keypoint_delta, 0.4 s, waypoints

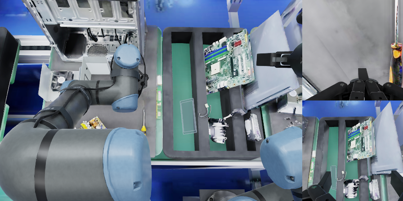R 308 550 301, -2 88 48, 100 2 0, 88. L -139 947 409, -22 97 12, -49 0 -87, 0. Camera 985, 0 94 34, 100 0 0

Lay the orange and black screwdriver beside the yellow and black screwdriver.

L519497491476498465509499534
